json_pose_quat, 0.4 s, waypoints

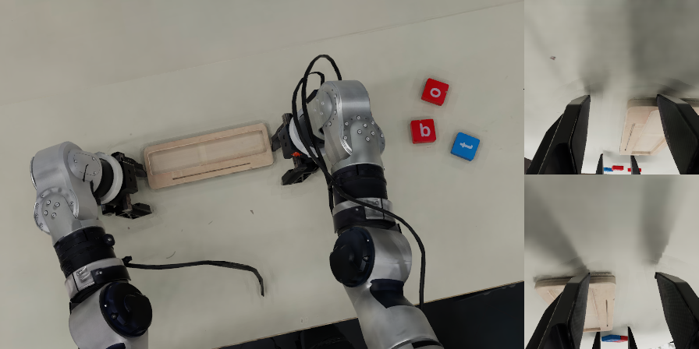R 360 -82 16, -7 40 -91, -100 -2 7, 49. L 362 111 13, -2 -40 -92, 100 0 -2, 49. Camera 108 0 1013, 24 -5 -97, -21 -98 0
{"right": {"position": [0.360, -0.082, 0.016], "rotation": [0.117, -0.692, 0.692, 0.171], "gripper": 0.049}, "left": {"position": [0.362, 0.111, 0.013], "rotation": [0.136, 0.693, 0.692, -0.150], "gripper": 0.049}}

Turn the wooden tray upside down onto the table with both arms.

{"right": {"position": [0.348, -0.082, 0.014], "rotation": [0.163, -0.728, 0.632, 0.210], "gripper": 0.033}, "left": {"position": [0.351, 0.107, 0.013], "rotation": [0.161, 0.717, 0.652, -0.185], "gripper": 0.032}}
